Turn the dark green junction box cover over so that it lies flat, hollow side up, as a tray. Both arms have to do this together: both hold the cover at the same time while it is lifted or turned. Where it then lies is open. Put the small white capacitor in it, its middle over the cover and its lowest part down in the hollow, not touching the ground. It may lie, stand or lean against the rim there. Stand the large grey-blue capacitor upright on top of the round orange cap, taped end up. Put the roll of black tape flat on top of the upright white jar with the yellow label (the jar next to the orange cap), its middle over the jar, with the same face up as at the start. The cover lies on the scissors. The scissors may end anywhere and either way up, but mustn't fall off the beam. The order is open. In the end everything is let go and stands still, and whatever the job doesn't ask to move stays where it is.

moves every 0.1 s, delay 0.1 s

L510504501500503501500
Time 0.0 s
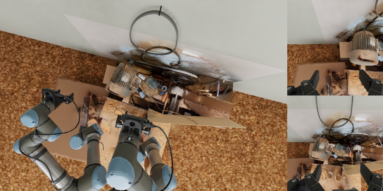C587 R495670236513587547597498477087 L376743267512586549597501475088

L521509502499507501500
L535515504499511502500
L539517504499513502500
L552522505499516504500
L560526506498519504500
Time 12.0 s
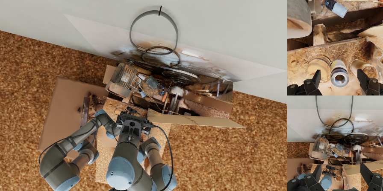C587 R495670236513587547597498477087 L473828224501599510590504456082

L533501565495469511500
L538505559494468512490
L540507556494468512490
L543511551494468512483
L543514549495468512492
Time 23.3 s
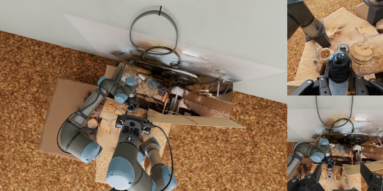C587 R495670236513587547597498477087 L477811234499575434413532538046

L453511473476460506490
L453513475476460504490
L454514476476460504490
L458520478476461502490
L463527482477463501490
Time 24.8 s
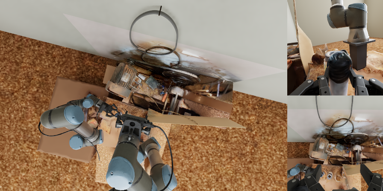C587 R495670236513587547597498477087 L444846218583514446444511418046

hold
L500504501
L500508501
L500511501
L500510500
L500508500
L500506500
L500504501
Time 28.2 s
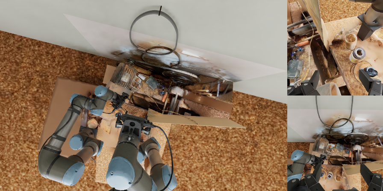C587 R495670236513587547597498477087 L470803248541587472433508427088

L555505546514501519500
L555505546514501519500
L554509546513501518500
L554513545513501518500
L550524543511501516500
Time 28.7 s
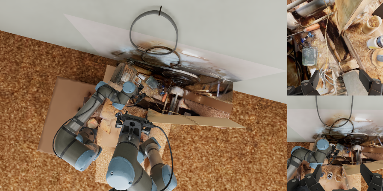C587 R495670236513587547597498477087 L494805269513599492430504429088

L548531541510501514500
L542544536507501510500
L538551533505500507500
L531560528502500504500
L527563525
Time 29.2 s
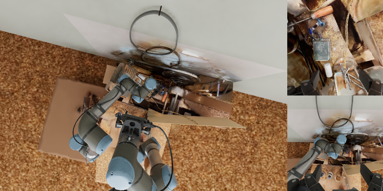C587 R495670236513587547597498477087 L514822286496600504428500430088

L523565522
L523566522
L520560520
L519554517
L513538512
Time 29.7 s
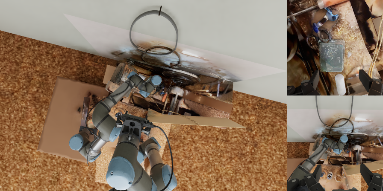C587 R495670236513587547597498477087 L524850296495600505428500430088

L509527508
L504512503
L502505501
hold
hold
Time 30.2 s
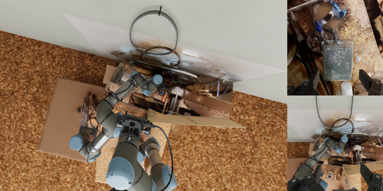C587 R495670236513587547597498477087 L527858299495600505428500430088

hold
L500507500
L500513500
L500520500501501500500
L500522499
L500521499
L499518500
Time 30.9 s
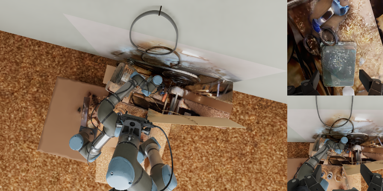C587 R495670236513587547597498477087 L528865299495600506428500431088

L499517500
L498517501
L498516501
L498514501
L499509501
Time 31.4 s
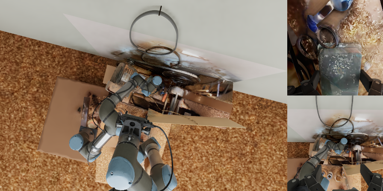C587 R495670236513587547597498477087 L528872299495600506428500431088

L499504501
L499500501500500500460
L499499500500500500460
L499499500500500500460
L499499501500500500460
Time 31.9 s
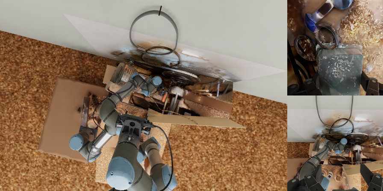C587 R495670236513587547597498477087 L527873299495600505428500431081

L499497500502500502460
L499495500505500505460
L501489499511500511490
L503484498516500515490
L503484497518500517490
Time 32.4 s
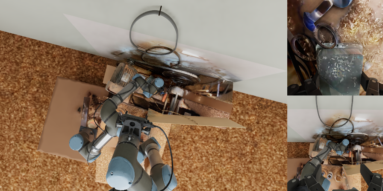C587 R495670236513587547597498477087 L527871299486598514428500431081

L502486497518500517490
L501487497517500516490
L502488497516500515490
L498490500510500509490
L495492503505500504490
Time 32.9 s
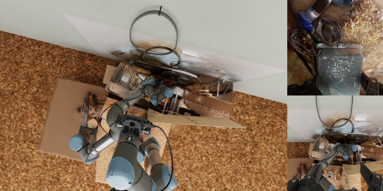C587 R495670236513587547597498477087 L528865297463585538428500431081

L492490504497500497490
L494484505493500493490
L496483504491500491490
L497486503492500492490
L498491502496500495490
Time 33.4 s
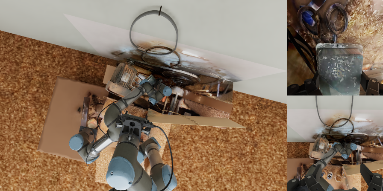C587 R495670236513587547597498477087 L526861298468589533428500431081

L499494502
L500497501
L500497501
L500497501
L500497501
L500498501
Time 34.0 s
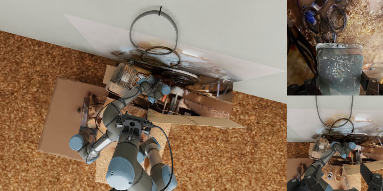C587 R495670236513587547597498477087 L525859299471591531428500431081

hold
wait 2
R496504502502500503500 L501493500
R492509505503500507500 L503487499
R483519510506501514493 L508468498
R478525513509501520493 L512455497
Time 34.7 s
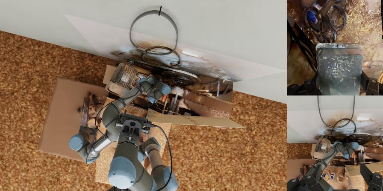C587 R493673237508586550597504477087 L526856299471591531428500431081

R472531516511501524488 L509438495497500498490
R471532517512501525494 L503432493494500496490
R470533518511502526489 L493428491489501492490
R470533517512502526494 L486429491487502490490
R471531517511502526489 L479431490485502488490
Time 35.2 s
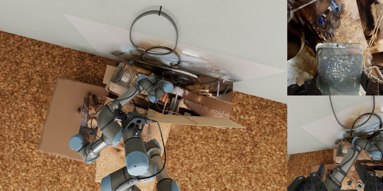C587 R480687245479574564588543479072 L527828296477594523427499432081

R471531517511501525494 L478431490485502488490
R473530516511501524490 L473434489483502487490
R473530516511501523495 L470436489482502486490
R475528515510501522491 L460442487479502484490
R475528515509501522495 L453448486478502483490
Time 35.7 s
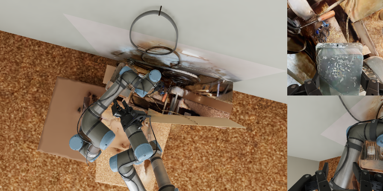C587 R467700253456549575564576488059 L515798291497600498424496435081

R477528513509501521491 L443459485475503481490
R477529514509501520495 L439466486475503480490
R479530512509501519493 L434476486474503480490
R481531512508501518500 L433480486474503480490
R484533510507501517495 L431484486474503480490
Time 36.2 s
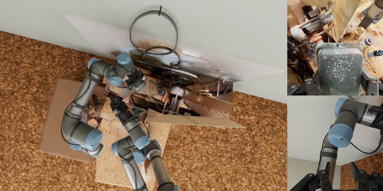C587 R457713259446521581537593500049 L489782285525588460420495440081

R485534510507501517500 L431483486474503480490
R488538507507501516495 L431483486474503480490
R489539506507501515500 L432483487474503480490
R493542505506500514500 L438486490476502482490
R494543504505500513500 L443487491479502484490
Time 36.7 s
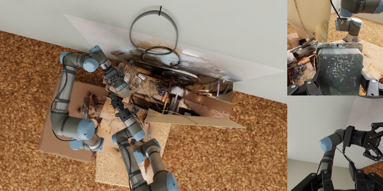C587 R452728262445498583512599511042 L457774278544554428416497446081

R498547502505500512500 L460491494485501488490
R499548501505501511500 L472495496490501492490
R500550501505501511500 L489499499495500497490
R499549500504501512500 L495500500
R499539500503500509500
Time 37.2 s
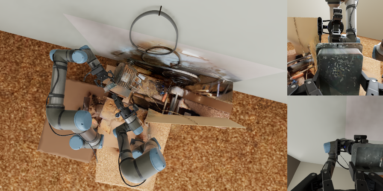C587 R451749263448480583494598520042 L443770276549533420415499447081

R499529500502500507500
R500513501
R500506500
hold
hold
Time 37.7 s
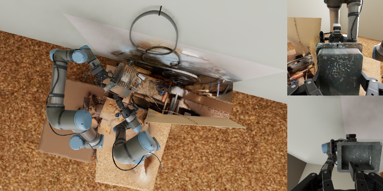C587 R451758263450474582486597522042 L443770276550533419415499447081

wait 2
R498498504500500499500
R495496508499500499500
R490492517497499499500
R487489522496499499500
R486489525
R486491523
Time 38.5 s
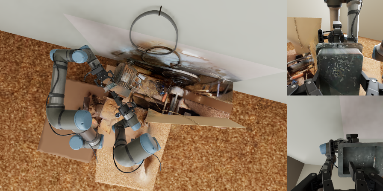C587 R447756269448478583487597518042 L443770276550532419415499447081

R489495519
R490497515
R495500508
R497500504
R500502501500500500460
